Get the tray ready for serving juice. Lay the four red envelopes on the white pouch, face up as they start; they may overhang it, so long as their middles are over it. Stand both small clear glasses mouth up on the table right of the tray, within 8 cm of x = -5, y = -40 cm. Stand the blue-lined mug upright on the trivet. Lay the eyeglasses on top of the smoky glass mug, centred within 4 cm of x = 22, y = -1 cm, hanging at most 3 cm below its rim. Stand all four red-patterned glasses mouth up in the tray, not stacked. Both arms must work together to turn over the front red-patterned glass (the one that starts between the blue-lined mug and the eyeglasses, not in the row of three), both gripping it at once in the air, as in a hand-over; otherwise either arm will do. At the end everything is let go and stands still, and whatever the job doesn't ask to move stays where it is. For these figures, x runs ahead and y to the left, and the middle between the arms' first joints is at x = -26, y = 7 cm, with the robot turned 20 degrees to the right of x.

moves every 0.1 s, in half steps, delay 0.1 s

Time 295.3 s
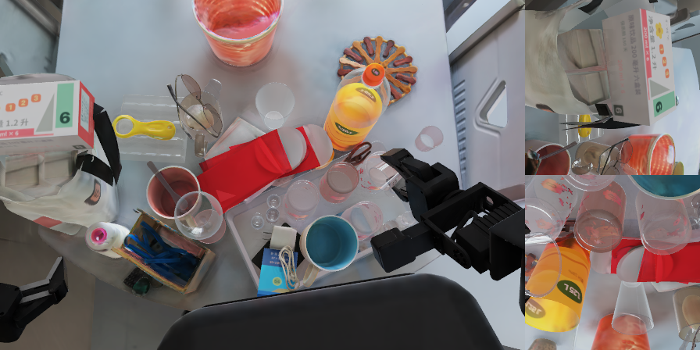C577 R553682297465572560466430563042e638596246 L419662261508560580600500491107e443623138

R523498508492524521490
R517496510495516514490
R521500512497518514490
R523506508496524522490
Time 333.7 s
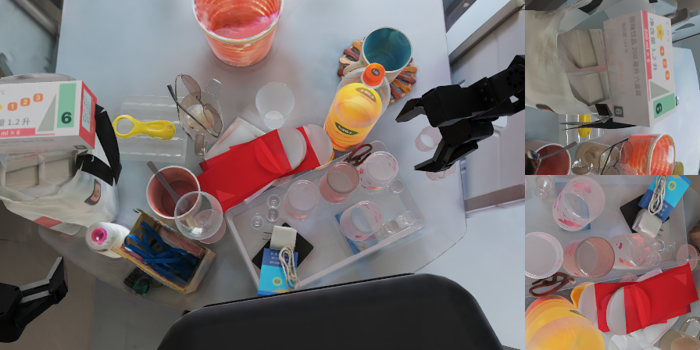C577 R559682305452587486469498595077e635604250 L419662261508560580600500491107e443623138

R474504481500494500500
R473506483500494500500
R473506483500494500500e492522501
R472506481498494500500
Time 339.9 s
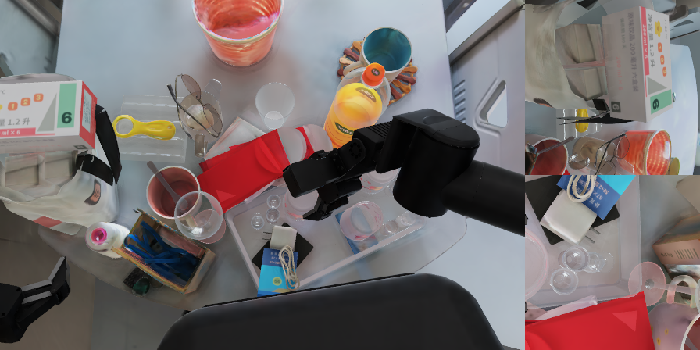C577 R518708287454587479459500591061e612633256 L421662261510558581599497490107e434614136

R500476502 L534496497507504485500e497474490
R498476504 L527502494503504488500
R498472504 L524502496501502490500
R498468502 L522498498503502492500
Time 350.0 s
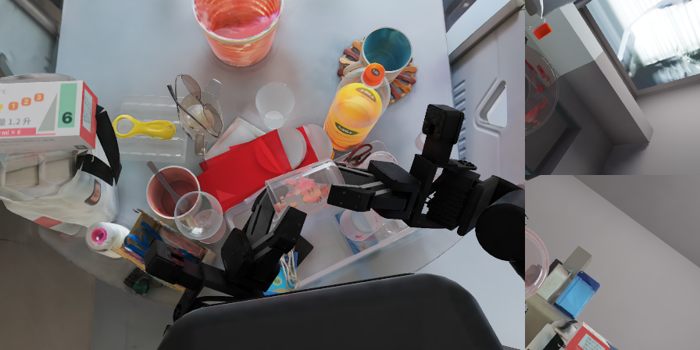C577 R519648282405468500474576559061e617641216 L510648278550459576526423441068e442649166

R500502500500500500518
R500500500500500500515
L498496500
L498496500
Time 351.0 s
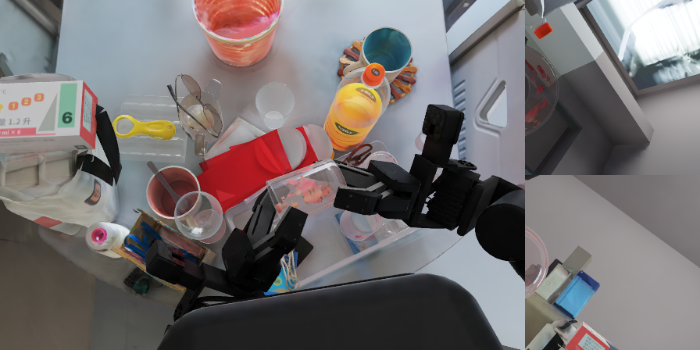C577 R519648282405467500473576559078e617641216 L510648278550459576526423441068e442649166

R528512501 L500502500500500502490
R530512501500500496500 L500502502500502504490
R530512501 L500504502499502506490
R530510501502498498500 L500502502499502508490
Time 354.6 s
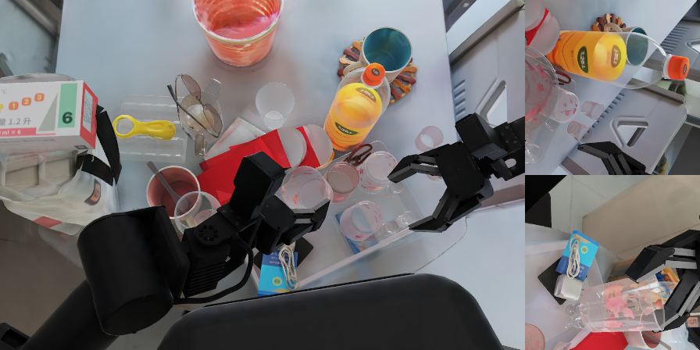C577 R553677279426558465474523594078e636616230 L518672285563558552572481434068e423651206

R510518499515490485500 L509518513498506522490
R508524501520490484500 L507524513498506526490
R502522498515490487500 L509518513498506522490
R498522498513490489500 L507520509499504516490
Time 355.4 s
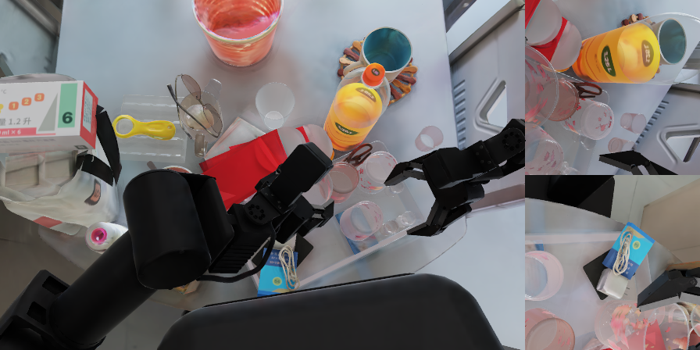C577 R555687280444578472465508593078e636616231 L520682288549574545570497429068e431652221

R492514501507496495500 L502530502
R492512501507496495500 L498532502e479488512
R494514501507496495500 L494534501e479488512
R492512501507496495500 L492536503499500506490
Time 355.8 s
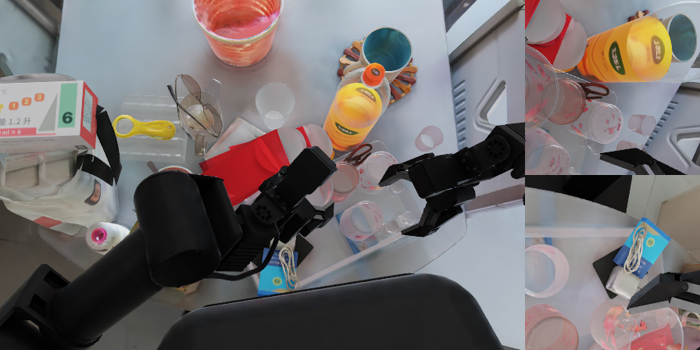C577 R554691280449582475463505593078e635618232 L521688288548575545569498428068e429651223

R492514501509496495500 L496534502
R492508501506496499500 L498524502
R496506500502498498500 L496524502
R498506502502498498500 L496528504
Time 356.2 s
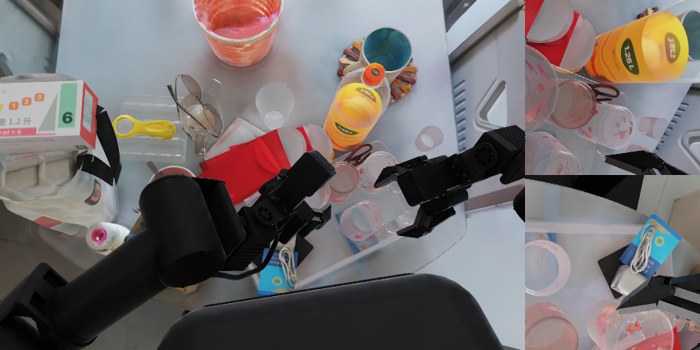C577 R553693280452585477461502592078e634619232 L521693288547576544569499428068e428650224

R498504500502498498500 L494530501
R498504500 L496526500
R498504500502498498500 L496524502
R496504502 L496522502
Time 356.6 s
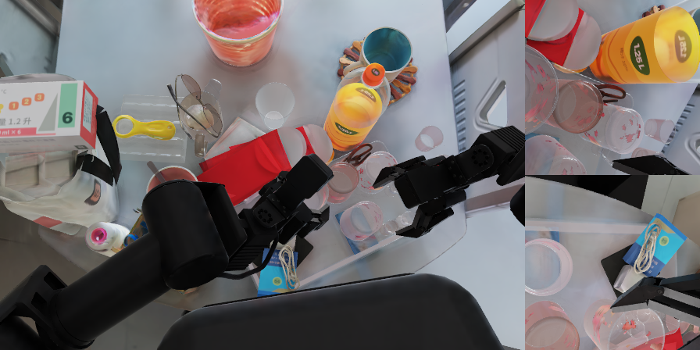C577 R553694281453586478460501592078e634620232 L521698288547576544569499428068e427650223

R496502502502498498500 L494522501
R498502500 L496520502
L496518500
L496510500
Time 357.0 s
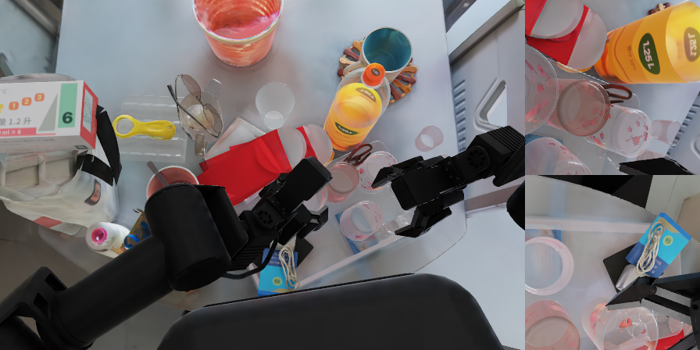C577 R553695281455586479459501591078e634620232 L521701288547576544569499428068e427650223

L496510502
L496512502
L496514500
L496514500
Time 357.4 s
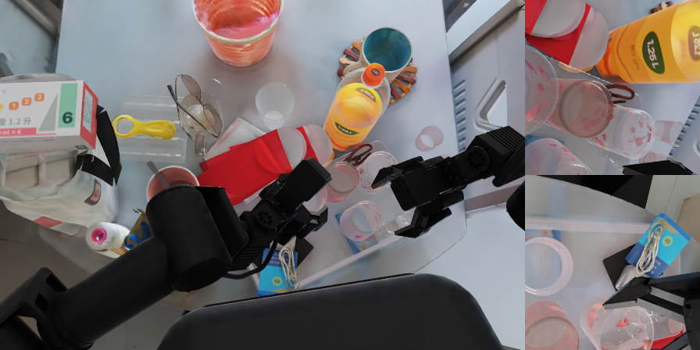C577 R553695281455586479459501591078e634620232 L521703288547576544569499428068e427650223

L496516500
L494516499
L494514499
L496514500
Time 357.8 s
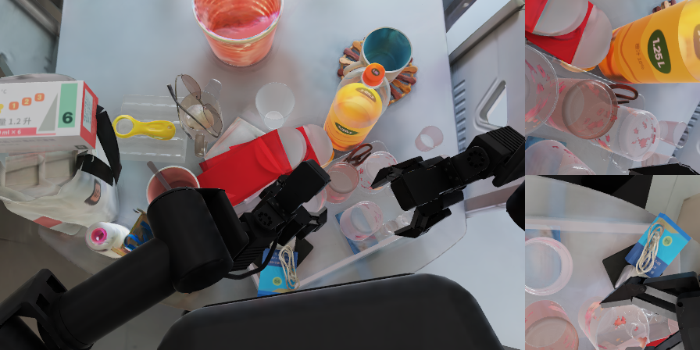C577 R553695281455586479459501591078e634620232 L521705288547576544569499428068e427650222

L496514500
L496514500
L496514500
L496512500
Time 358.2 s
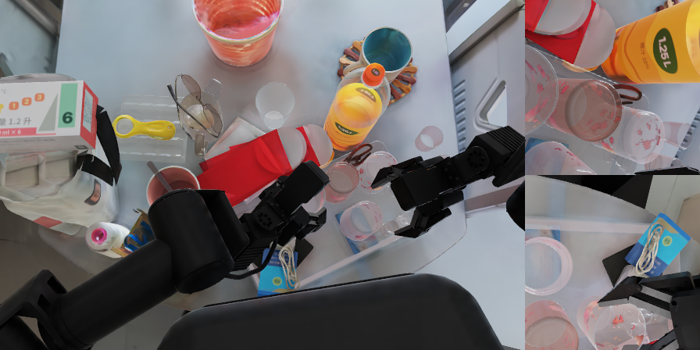C577 R553695281455586479459501591078e633620232 L521707289547576545569499428068e427650222

L496508500
L496504502
L496504502
L496504502
hold
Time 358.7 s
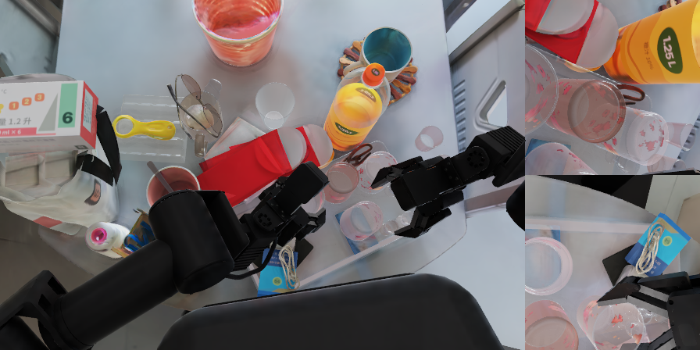C577 R553695281455586479459501591078e633620232 L521708288547576544569499428068e427650222

hold
hold
R496510500 L500500500500500500517
R490518497 L500500500500500500517
R488524495 L500500500500500500513
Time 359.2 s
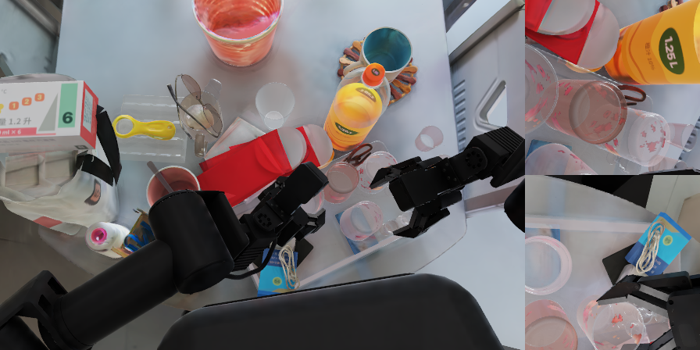C577 R552696280455587479459501591078e633621232 L521708288547576544569499428075e427650222

R486526497
R486526497
R490520497
R490520497 L496496498
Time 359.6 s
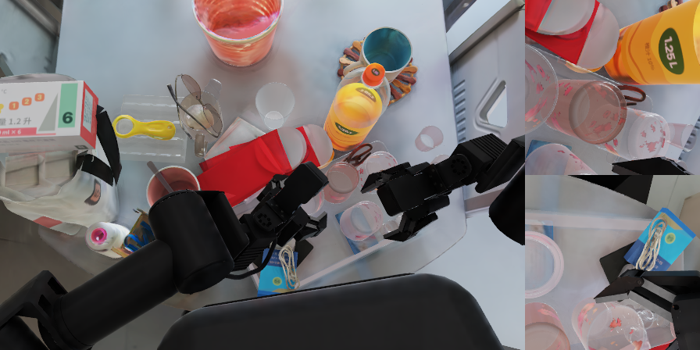C577 R550701279455586479459501591078e630625232 L521708289547576544569499428083e427650222

R488524499 L495490493
R486526497 L493488493
R490520497502502500500 L494490495
R494514497 L491486491
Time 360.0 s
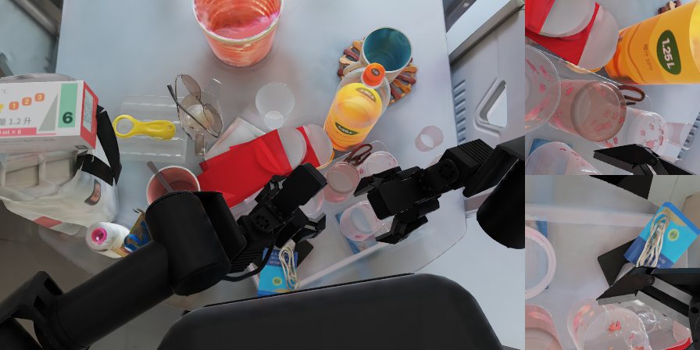C577 R547705279455587479459500591078e628628232 L520706288547576545569500428083e425650221

R496512496 L487480487
R496512498 L485478487
R498512498 L485476487
R498508500 L489478489
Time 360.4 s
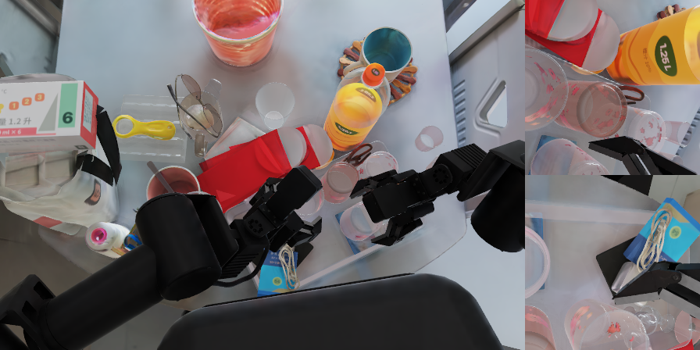C577 R546707278454587480459500591078e627630231 L517702285547576544569500428083e423649220

R498506500500500500469 L491478491500498498500
R500502502500500500469 L491476491500498496500
R502502502500500500478 L491474491501498494500
R502502500500500500488 L489474491
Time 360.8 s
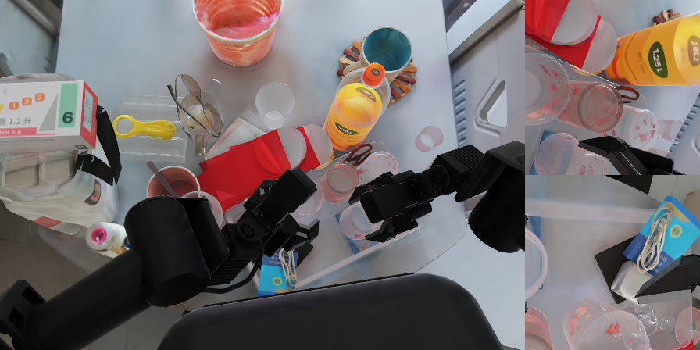C577 R546708278454587480459500591061e627630231 L516697284548575545570499428083e421648218

R502502500500500500488 L489472491500498496500
R502500500500500500488 L491472491501500494500
L491480493
L493478493501498494500e494500481
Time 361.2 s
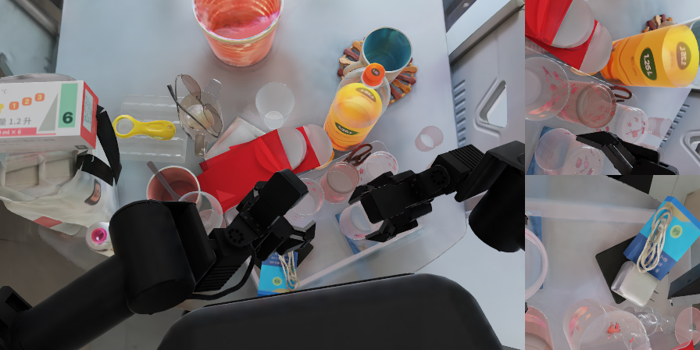C577 R546708278454587480459500591061e627630231 L514692282550574546570497429083e418647216

L495474493501498494500e494500477
L493472491501498494500
L493472493501498492500
L493472493501498492500
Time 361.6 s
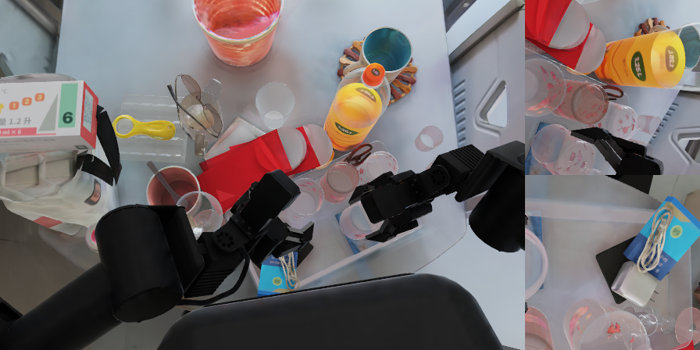C577 R546708278454587480459500591061e627630231 L512687281552571547571494430083e416647213

L493472493501498494500
L495470493503498492500
L494474495501498494500
R500496500 L493476493501498494505
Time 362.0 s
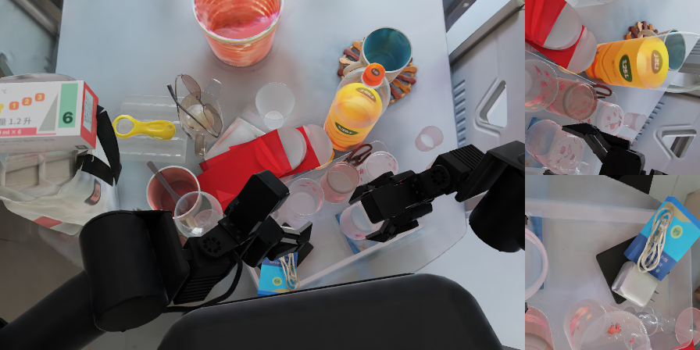C577 R546708278454587480459500591061e627630231 L511681280555568548571491430083e413645210

R500490500 L492472495503496490505
R498484500 L493472491501498490500
R496482500 L493474491501498490500
R498482500 L493470493501496490500
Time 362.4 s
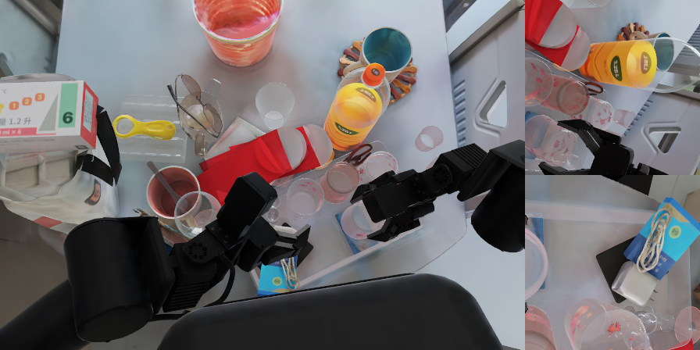C577 R546706279455587480459500591061e628629231 L510676279559564550572488432087e410644207

R498486500 L493480491501498492500
R498480500 L496486496501498492500
R496472498 L496492496501498492500e496498478
R496466500 L498492496501498492500
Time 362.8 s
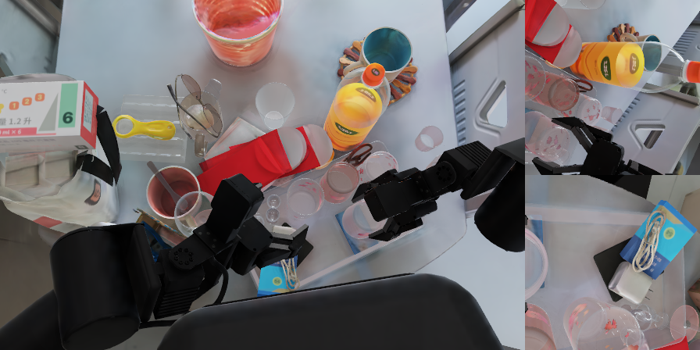C577 R546703278455587480459500591061e629628232 L509672278562559552572484433087e408642204

R496466500 L499494494501498492500
R498466500 L497494494501498492500
R498468500 L497494494501498492500
R498474500 L498494496501498494500
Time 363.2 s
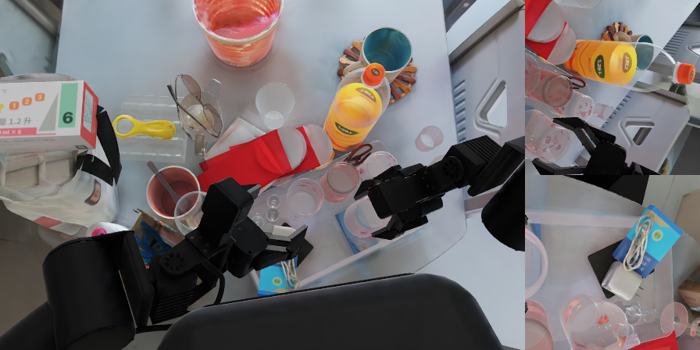C577 R546697279454587480459500591061e630626232 L509670277564555553572480434087e407641200

R496472498 L498496496501498492500
R496470498498500502490 L498496496501498490500
R496468500 L497500494499498492500
R496468500 L496500496499498492500
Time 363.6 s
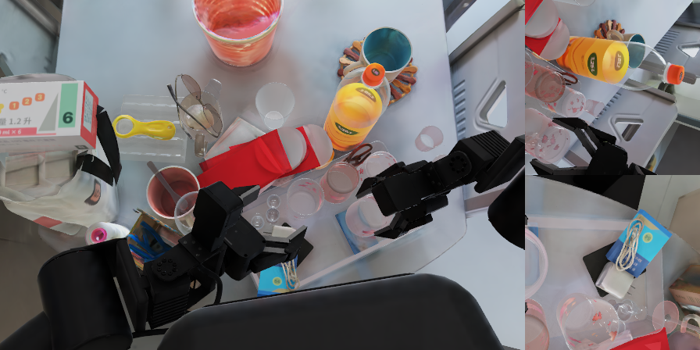C577 R546692278454586479460501591061e631623232 L509668277567551555572477434087e405639196

R496466500500500502490 L496500498501498492500
R496466500 L496502496501496492500
R498476500498500502490e500502496 L496502496
R492478499493502507490e497508494 L497500494499498492500
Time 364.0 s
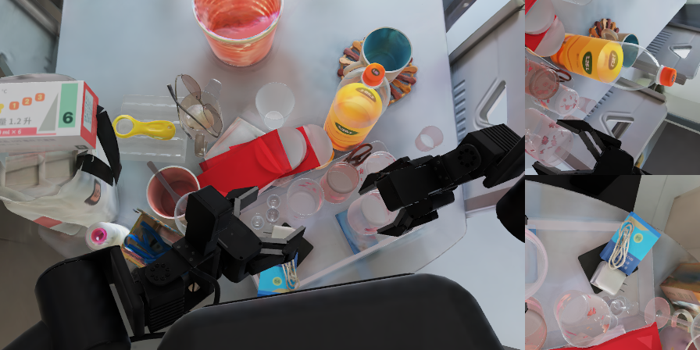C577 R546686279453586479460501592061e633622233 L509668276568546556571473435087e404638193

R486474499489506511490 L496494496501496486500
R488470501487508511490 L495498493501496484500
R492480503491506507490 L497504492499498490500
R488482503487508513490 L495502493501496486500
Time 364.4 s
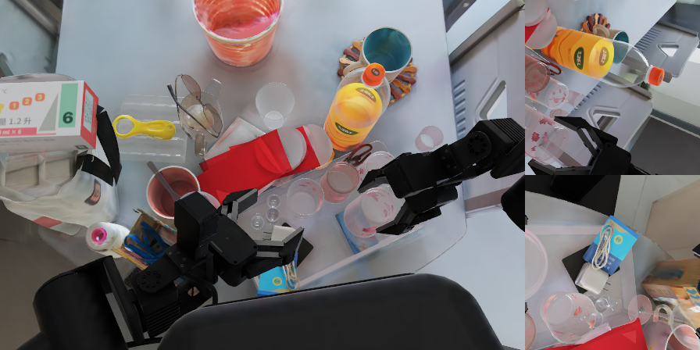C577 R544681278447581474463506593061e632623232 L508666276571539558570467436087e403636189

R482478500480512520490 L497492494504494478500
R486484503485510515490 L495504489499494486500
R486484503485508515490 L495502489499496486500
R480476502478512518490 L497494494502494478500
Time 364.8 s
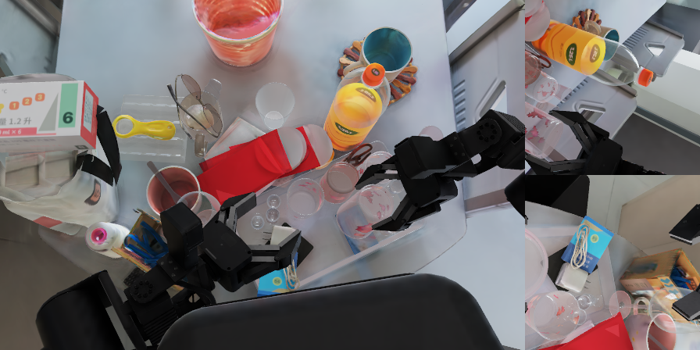C577 R541678278437571469469513594061e630626231 L508665275573529562568460438087e404635184

R486480505485510515490 L497502494500496484500
R486482503485510515490 L497502492500496484500
R482478500478512520490 L497492494502494478500
R486482501485508515490 L497498494501494484500
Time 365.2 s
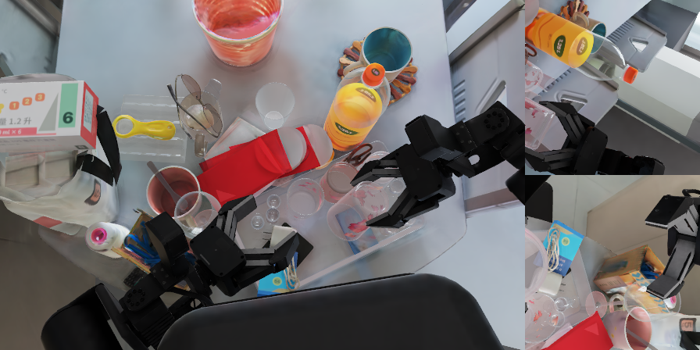C577 R538673279427559466474523594061e628629229 L507663274575517564563453439087e405635180

R486482503485508515490 L497498492501494484500e523508470
R480476502478512520490 L499494492502494478500
R486484503485510515490 L497500494500494484500
R486482501485510515490 L497498494500496484500
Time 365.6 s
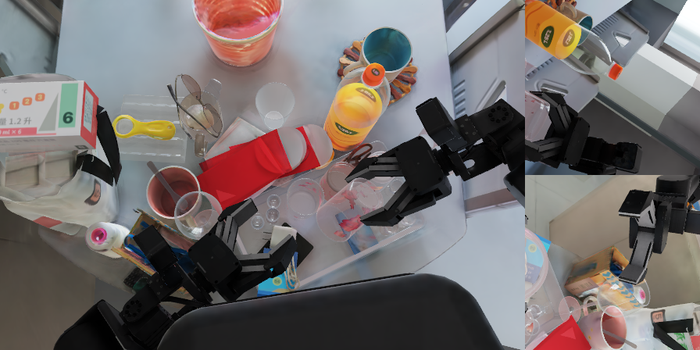C577 R535670279418545465478532592061e625633227 L507661273574506567559446440087e409637175

R482476500478512520490 L497492494502494478500
R486482501483508514490 L499498494501494484500
R486482503483508514490 L501498492500496482500
R482474504480512520490 L499492492502494478500
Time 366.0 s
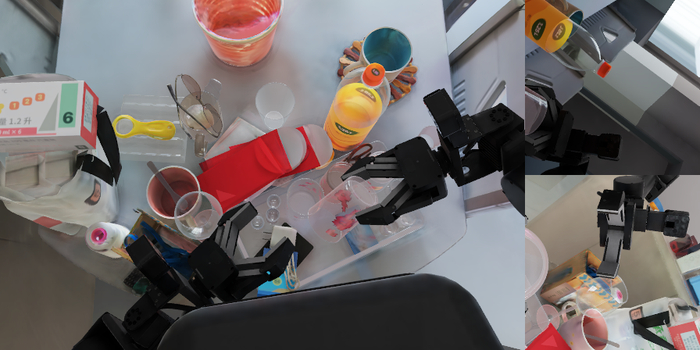C577 R532666279412532465480542589061e622637225 L506660272572496570554440441087e413638171

R486482503484510517490 L499498494501496484500
R486484501485510515490 L499498492502496482500
R482476502478512520490 L497492494502494478500
R486482501484510517490 L501498494500496484500
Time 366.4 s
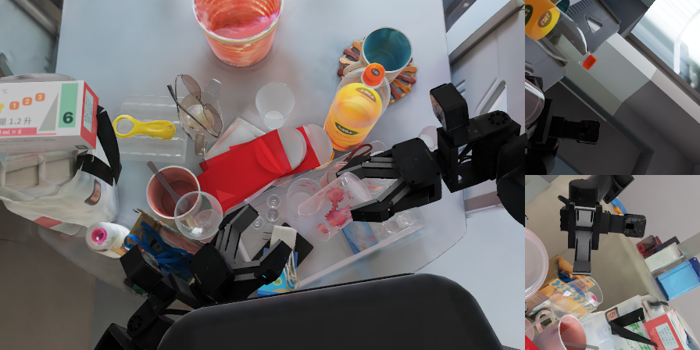C577 R529662280406516469482551584061e618640222 L505658271568484572547435441087e417640169

R486482503485510515490 L499496494502496482500
R482476502478512520490 L497492494502494478500
R486482501483508514490 L501498492500494484500
R486482501483510514490 L499496492502494482500e536508481
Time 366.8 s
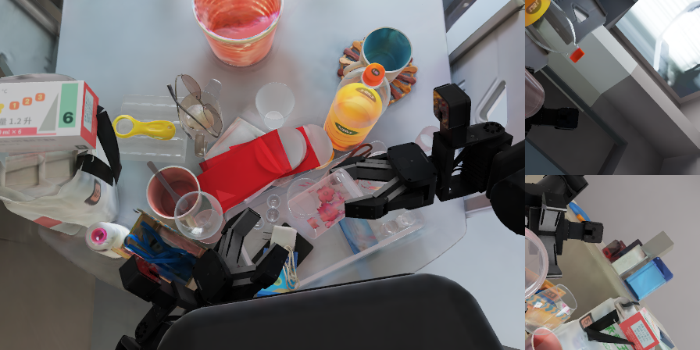C577 R526659280403501476481560578061e614644219 L505656270563475574540430441087e422642166

R484474504480512520490e464524473 L497494494502494478500
R486480501484508517490 L496498498500494484500
R486480503484510517490 L498496496501496484500
R484476502478512520490 L499492492504496480500
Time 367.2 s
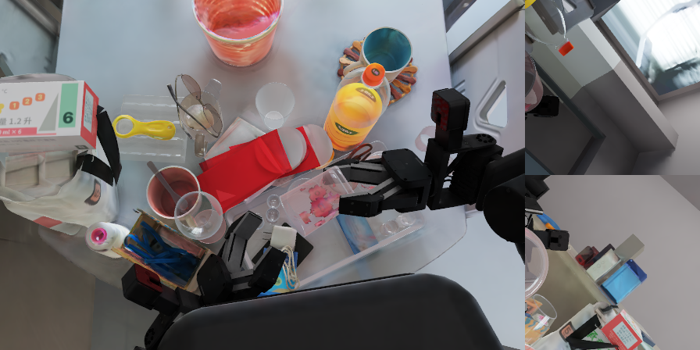C577 R524655281402488483480567571061e609647215 L504655269557466575533426441087e428643164

R486482499482508516490 L499496494501496486500
R488482501485510515490 L500500496499496490500
R486474505480514520490 L498498496501496490500
R486478501482510518490 L506496503501498494500
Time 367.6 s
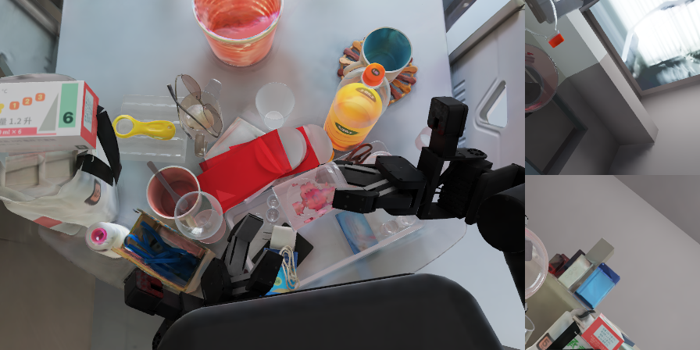C577 R521651282403475494477574563061e603650210 L503654268551459576528424441087e432644163

R488484499489506513490 L509494511
R494490499495502506490 L512490517
R498494500 L512488517
R500494500 L512488517
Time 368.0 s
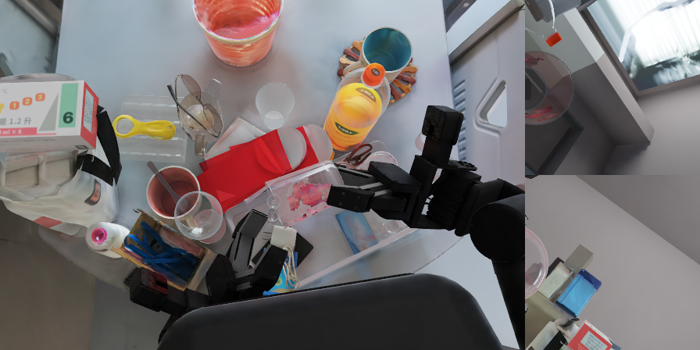C577 R519649282405469500474577559061e599651207 L505653270550459576527424441087e434645164

R498494500 L511488515
R498494500 L509488513
R498494500 L507492507
R498494500 L507492507
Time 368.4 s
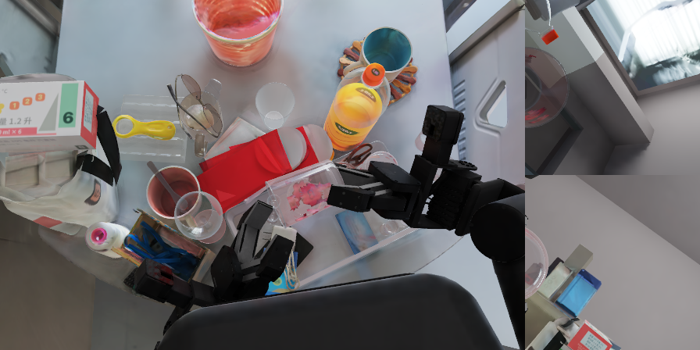C577 R519649282405469500474577559061e599651207 L507651272550459576527424441087e435647165

Re510496501 L507492509
Re512496501 L507492511
L507492509
L507494509
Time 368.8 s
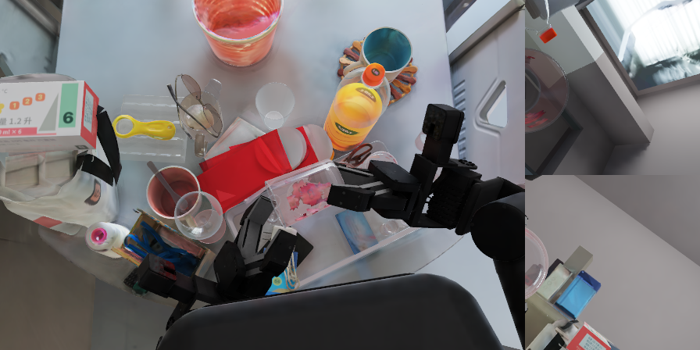C577 R519648282405468499474576559061e600651207 L508651274550459576527424441087e436648166

L507494509
L505494509
L505494507
L507492507e512502497
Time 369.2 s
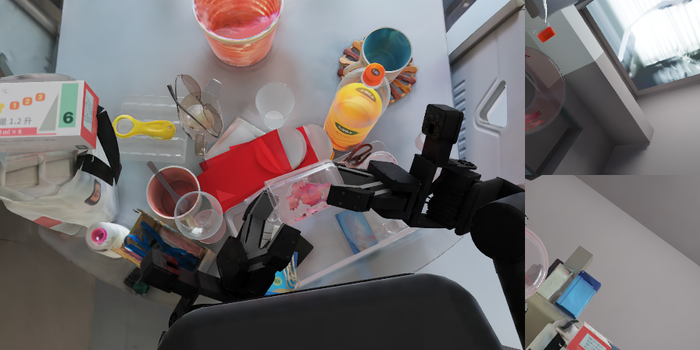C577 R519649282405468499474576559061e600651207 L509650276550459576527424441087e437648167

L507492507e514502497
L503494508
L503494508
L503494510
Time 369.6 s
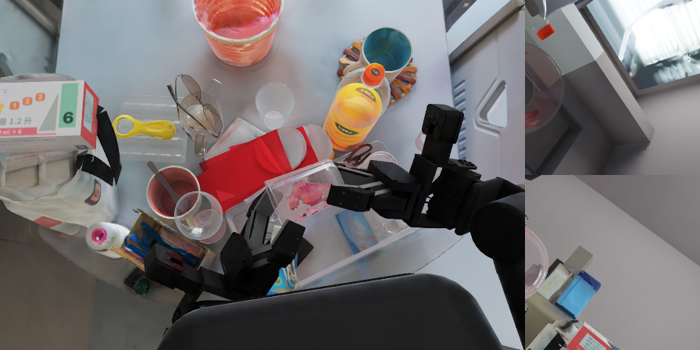C577 R519649282405468499474576559061e600651207 L510649277550459576527424441087e438649167

L503494506
L502496504500500500467
L500498502500500500467
L500496500500500498476
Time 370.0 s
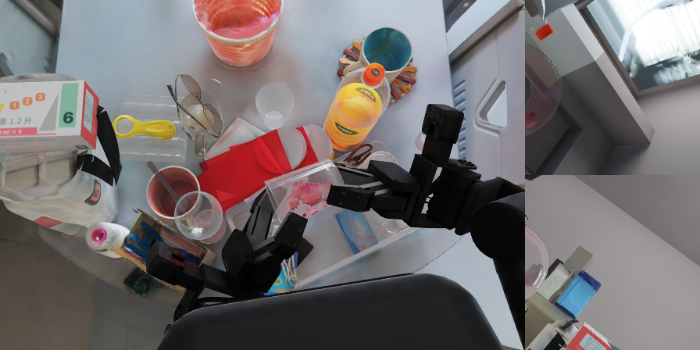C577 R519648282405468499474576559061e600651207 L510649278550459576527423442073e439649168

L500498500500500498488
L500498500500500500488
L500496500500500500488
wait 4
R500502500500500500519
R500502500500500500519
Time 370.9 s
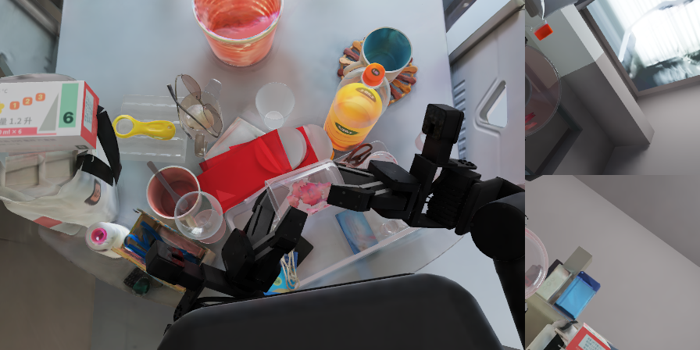C577 R519648282405468499474576559062e600651207 L510648278550459577527423442067e439649168

R500502500500500500515
hold
hold
hold
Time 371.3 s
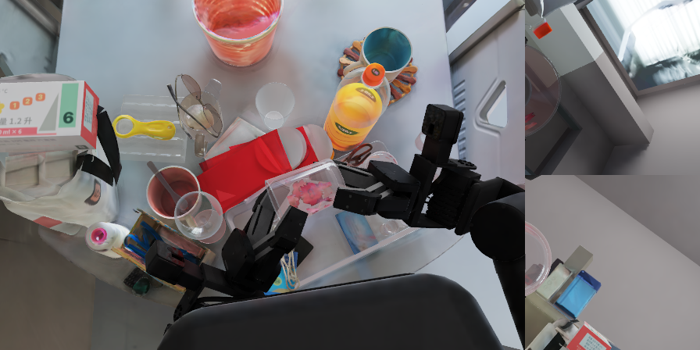C577 R519649282405468499474576559078e601651207 L510648278550459576527423442067e439649168

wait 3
R512502499
R522506500
R528512503 L502502500502502502490
R530514503
R530514501500500496500 L502502500499502506490
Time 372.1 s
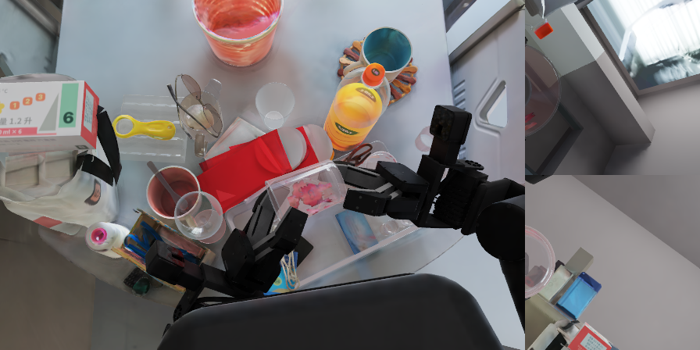C577 R523650282405467499473576559078e602650207 L510648278550459576527424441067e438649168

R530514501 L504502498499504506490
R522508502
R518512504507500493500 L504500500503504510490
R522516506511496489500 L508502499502508518490
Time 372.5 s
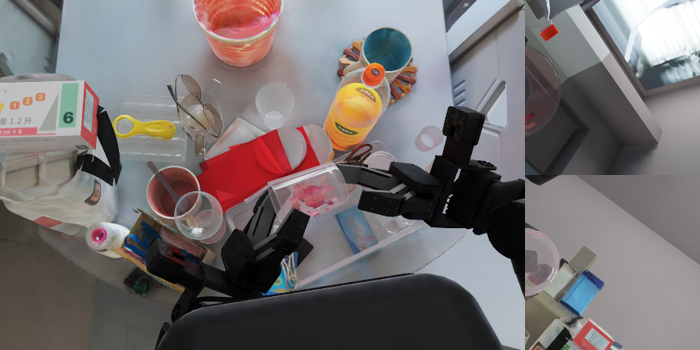C577 R528652282405470498474576560078e605648208 L511649277554461575529425441067e436649169

R525518508511494487500 L508502499502510520490
R521520512516494481500 L508502497504512524490
R515524511520492478500 L510504497503512528490
R509516509516492483500 L506502499504510520490
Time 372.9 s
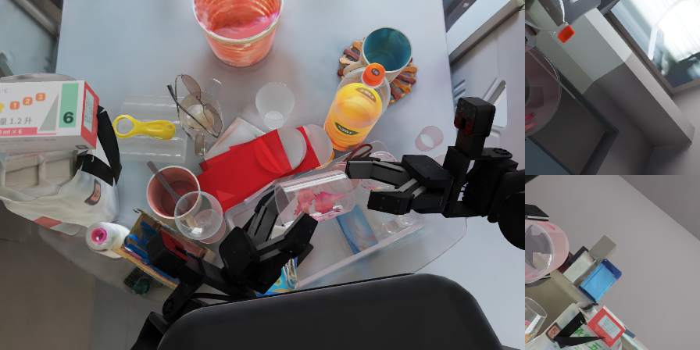C577 R532656283402481491480572567078e610646211 L514651276565471570536430438067e430648171

R509516509514492483500 L508500499504510520490
R511520511518492480500 L512504497504512526490
R511514509515494485500 L508500499504510520490
R511516509515492485500 L508500499504510522490
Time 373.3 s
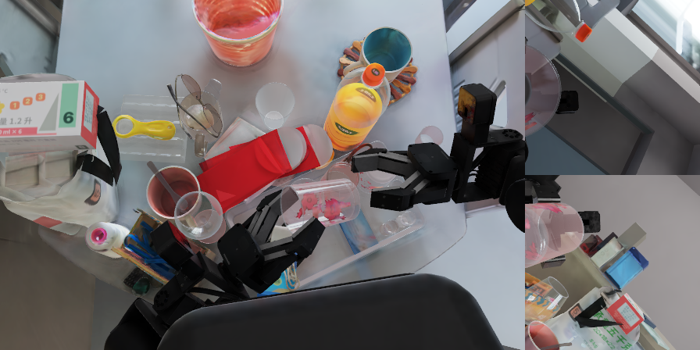C577 R534660285401495485485566574078e614644217 L516652275574481565542437434067e423646174

R513522511518490480500 L510504497502512526490
R509514511516492483500 L506498499502510520490
R509514509516492483500 L508498501504510520490
R511520509518490480500 L512502499504512526490e482496522
